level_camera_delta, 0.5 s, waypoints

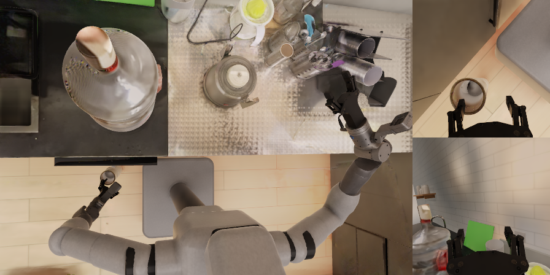R 479 573 154, -68 -28 67, 69 5 72, 72. L -184 1451 -216, 27 87 41, 73 9 -68, 72. Camera 1139, 22 97 3, 98 -22 0

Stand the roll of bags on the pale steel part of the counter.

R677553488487529481500 L500500500500500500500
